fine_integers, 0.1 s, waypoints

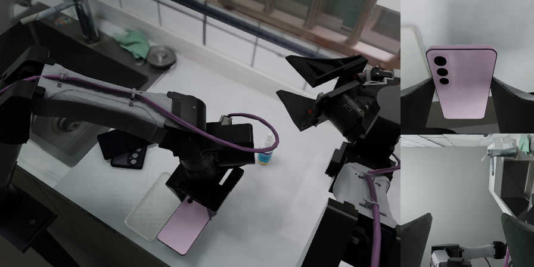R 421 -114 277, 48 88 2, 1 1 -100, 87. L 209 -57 62, 14 -9 -99, -3 -100 9, 68. Camera -59 -235 769, 48 31 -82, 55 -84 0
42099,-11420,27688,-15212,3850,-3986,8691,20865,-5706,6218,30436,-324,2091,6832

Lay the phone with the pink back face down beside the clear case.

42403,-11396,26404,-15329,3970,-3896,8684,21160,-5675,4948,30624,142,2421,2800
